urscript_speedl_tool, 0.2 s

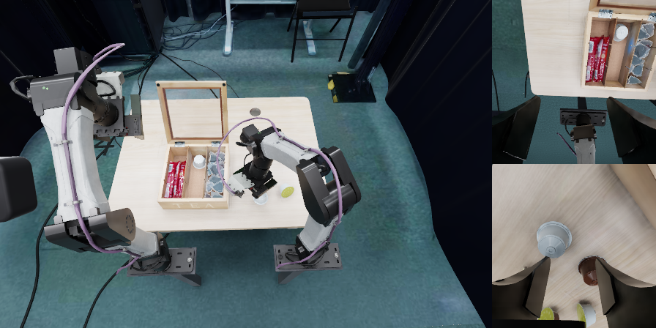R 38 813 381, -23 95 -21, -69 -1 72, 61. L -323 549 402, -3 88 47, 100 0 6, 87. Camera 866, 0 87 50, 100 0 0

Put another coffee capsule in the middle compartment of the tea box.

speedl(in_tool([-0.006, -0.012, 0.003, 0.02, -0.02, -0.04]), a=5) # right
rq_move(77) # right
speedl(in_tool([0.000, 0.000, 0.000, 0.00, 0.00, 0.00]), a=5) # left
rq_move(0) # left
